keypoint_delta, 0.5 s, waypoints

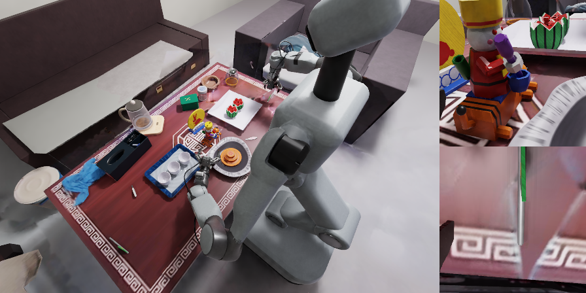R 392 963 1161, 12 97 23, -87 -1 49, 97. L -54 927 617, 18 8 98, 98 0 -18, 96. Camera 1035, 0 83 56, 100 0 0

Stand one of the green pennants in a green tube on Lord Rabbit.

R502515503481499511522501488 L500500500504500499496500501
